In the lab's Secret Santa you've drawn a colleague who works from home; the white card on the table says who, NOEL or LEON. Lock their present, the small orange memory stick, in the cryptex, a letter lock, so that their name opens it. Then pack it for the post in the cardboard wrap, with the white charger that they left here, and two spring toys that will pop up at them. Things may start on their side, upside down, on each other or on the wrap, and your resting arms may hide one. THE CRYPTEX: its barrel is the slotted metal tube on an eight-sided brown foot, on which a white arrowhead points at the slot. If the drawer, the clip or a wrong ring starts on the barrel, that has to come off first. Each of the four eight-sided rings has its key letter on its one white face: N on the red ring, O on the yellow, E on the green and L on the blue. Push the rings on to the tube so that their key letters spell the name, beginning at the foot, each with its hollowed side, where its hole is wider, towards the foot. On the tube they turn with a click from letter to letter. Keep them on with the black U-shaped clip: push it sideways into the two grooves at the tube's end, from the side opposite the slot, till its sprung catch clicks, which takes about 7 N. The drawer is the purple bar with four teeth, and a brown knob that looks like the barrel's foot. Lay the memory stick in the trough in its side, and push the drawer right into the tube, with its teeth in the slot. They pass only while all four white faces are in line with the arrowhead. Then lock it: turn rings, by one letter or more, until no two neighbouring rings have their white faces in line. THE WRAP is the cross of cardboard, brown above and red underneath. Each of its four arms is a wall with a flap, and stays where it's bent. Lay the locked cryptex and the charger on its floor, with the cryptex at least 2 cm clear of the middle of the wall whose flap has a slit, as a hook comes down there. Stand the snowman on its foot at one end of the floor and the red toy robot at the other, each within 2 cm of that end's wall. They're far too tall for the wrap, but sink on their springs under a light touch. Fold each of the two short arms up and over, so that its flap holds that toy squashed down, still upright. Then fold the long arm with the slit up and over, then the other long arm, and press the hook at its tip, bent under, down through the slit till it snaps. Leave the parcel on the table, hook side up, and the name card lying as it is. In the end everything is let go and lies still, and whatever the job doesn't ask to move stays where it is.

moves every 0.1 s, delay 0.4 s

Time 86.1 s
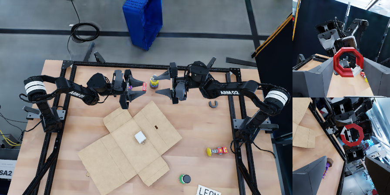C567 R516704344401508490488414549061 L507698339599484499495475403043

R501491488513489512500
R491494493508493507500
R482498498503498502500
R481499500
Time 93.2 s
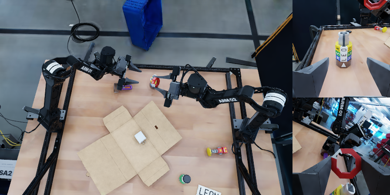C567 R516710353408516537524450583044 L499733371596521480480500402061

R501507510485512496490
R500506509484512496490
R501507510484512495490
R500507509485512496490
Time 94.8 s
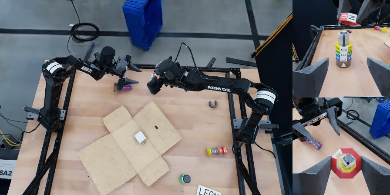C567 R517722366452572549575505566044 L499733371596521480480500402061

R500503504493505499490
R500502503495504499490
R500501501497502499490
hold
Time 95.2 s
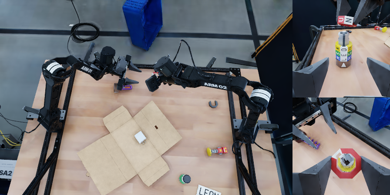C567 R517722367457577546579509560044 L499733371596521480480500402061

hold
hold
hold
R498505501
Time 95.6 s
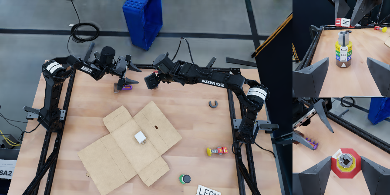C567 R518723368459580544582511556044 L499733371596521480480500402061

R497509502500499501490
R498512501
R499513501
R498511501
R496506502
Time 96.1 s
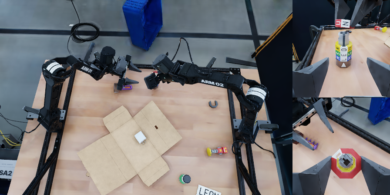C567 R517725369459580544582511556044 L499733371596521480480500402061

R498504501496500493490
R500504500492500486490
R501503500490500483490
R501504499489500482490
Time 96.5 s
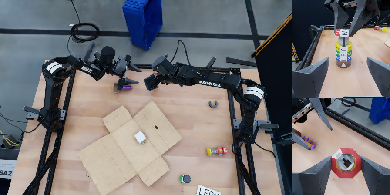C567 R516729369458580544582512557044 L499733371596521480480500402061

R501504499493500490490
R501505499498500497490
R500506500
R499505500
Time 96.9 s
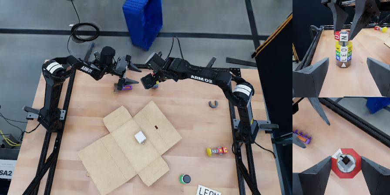C567 R516730369476591532583502556044 L499733371596521480480500402061

R500505500
R500504500
R501503500
hold
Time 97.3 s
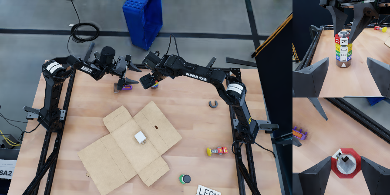C567 R516733369479593530583501556044 L499733371596521480480500402061

hold
hold
hold
hold
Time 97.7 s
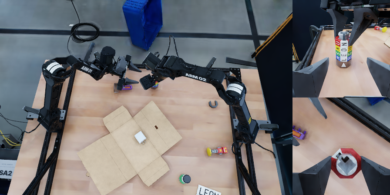C567 R517734369479593530583501556044 L499733371596521480480500402061

hold
hold
R500500501500500500519
R499500500500500500519
R500501500500500500517
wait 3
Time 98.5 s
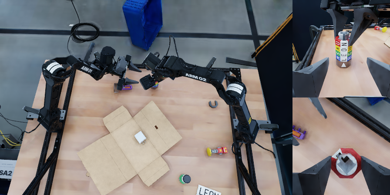C567 R516734369479593530583501556059 L499733371596521480480500402061

hold
R505485499
R510471497500501500500
R510468497
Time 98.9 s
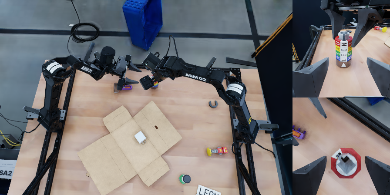C567 R517734369479593530583501556061 L499733371596521480480500402061

R519479494501504500500
R530489491501505500500
R536492490501506500500
R524495494501504500500
R523495494501504501500
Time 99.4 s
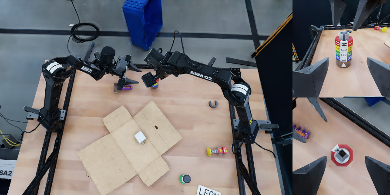C567 R521723367479593531584501554061 L499733371596521480480500402061

R529496491501505501500
R536496489501505500500
R524498493501503500500
R523500494501504500500 L506500500
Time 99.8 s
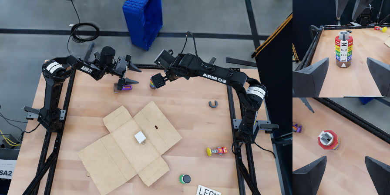C567 R534720363481592534588500548061 L499733371596521480480500402061

R530501492501505500500 L512501499
R536501490501506500500 L516502499
R524501494501504500500 L511502500501500500500
R524500493501504501500 L511501500
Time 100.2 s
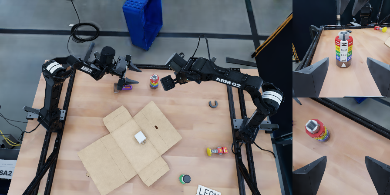C567 R543719360482591537590500544061 L500733371596521480480500402061

R531501491501504501500 L512501500
R537501490501505500500 L515502499500501500500
R524501494501504500500 L510502499
R523502493501504500500 L510501499
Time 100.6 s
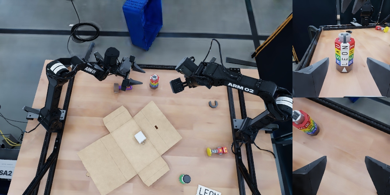C567 R554719356485591539593500538061 L505734371596521480480501402061

R530505491501505501500 L513502499
R536506490501506501500 L515501499
R522505494501504500500 L509501500
R517511495501504500500 L508501499
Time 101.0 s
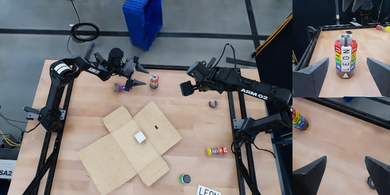C567 R566719353487590541595499532061 L509735370596521479478502402061

R521521493501505500500 L510502498
R526526492501506500500 L512502498
R524527493501505500500 L512502498
R522528494501505501500 L511501499
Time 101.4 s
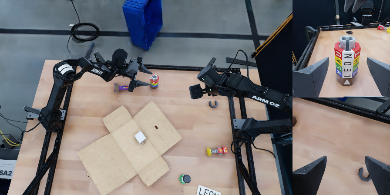C567 R576721349488589544596500526061 L514735370595521479478502402061

R520529494501505501500 L511502498
R515520496501504500500 L508501498
R512516497501503500500 L504500499
R511515498501503501500
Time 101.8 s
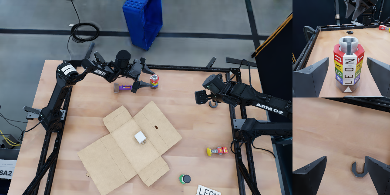C567 R585732346492589546598499519061 L519736369595521479479502402061

R511516497501503500500
R509512497
R507509498500502500500
R506508499
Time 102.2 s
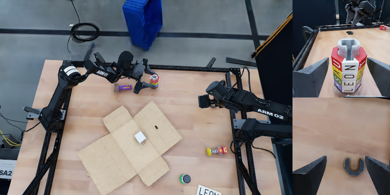C567 R591740344494588547599500514061 L521737368595522479478502402061

R504506499
R503505499501501500500
R503505498
R503504499
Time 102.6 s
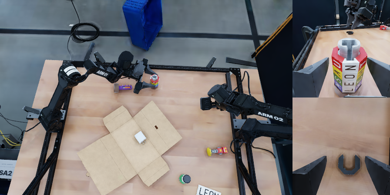C567 R594744343495588548599500511061 L521737368595522479478502402061

R503504499500501500500
R503504499
R501503499
hold
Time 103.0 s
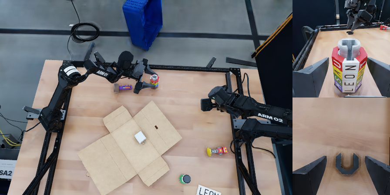C567 R595746343495587549600500510061 L521737368595522479478502402061

hold
hold
hold
hold
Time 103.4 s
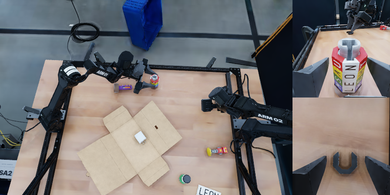C567 R596746342496587549600500510061 L521737368595522479478502402061

R500504500 L500500500500500500460
R500507499 L499500501500500500460
R500508499 L499500500500500500460
R500506499 L499500500500500500460
R500506499 L500501500500500500460
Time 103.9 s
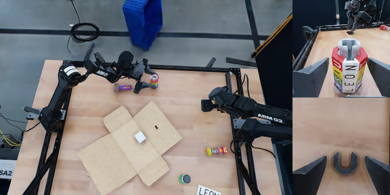C567 R596747342496587549600499509061 L521737368595522479478502402049

R500505499 L500501500500499500460
R500505499
R500505500500501501500
R500503500
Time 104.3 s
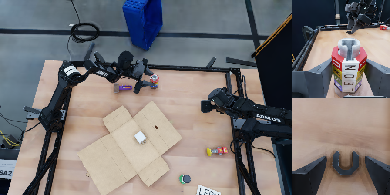C567 R596750342496587549600499509061 L521737368595522479478502402044

hold
hold
hold
hold
